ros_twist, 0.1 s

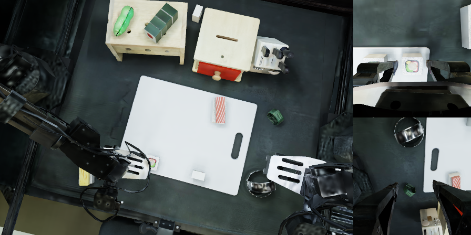R -93 -224 184, 1 0 -100, 5 100 0, 52. L -154 145 25, 0 1 -100, 3 100 1, 52. Camera -106 13 721, 13 3 -99, 21 -98 0

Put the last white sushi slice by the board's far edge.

right_twist: {linear: {x: 0.000, y: 0.000, z: 0.000}, angular: {x: 0.00, y: 0.00, z: 0.00}}
right_gripper: {position: 0.052}
left_twist: {linear: {x: 0.001, y: -0.001, z: 0.059}, angular: {x: 0.00, y: 0.00, z: 0.00}}
left_gripper: {position: 0.052}
